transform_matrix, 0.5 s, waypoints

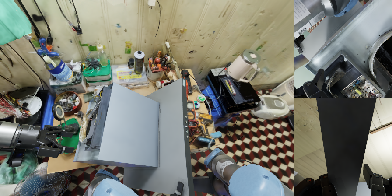R 71 -31 359, 84 -39 37, 14 83 55, 51. L 283 362 380, -13 -83 -55, 77 26 -58, 87. Camera 122 165 979, 46 -16 -87, -17 -98 9
right matrix: 0.517 0.138 0.845 0.071 0.410 0.826 -0.386 -0.031 -0.751 0.546 0.371 0.359; gripper: 0.051
left matrix: -0.627 0.768 -0.133 0.283 0.498 0.264 -0.826 0.362 -0.599 -0.584 -0.548 0.380; gripper: 0.087

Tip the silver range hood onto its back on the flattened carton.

right matrix: 0.520 0.169 0.838 0.059 0.393 0.823 -0.410 -0.016 -0.759 0.542 0.361 0.352
left matrix: -0.633 0.762 -0.139 0.286 0.492 0.256 -0.832 0.369 -0.598 -0.595 -0.537 0.375
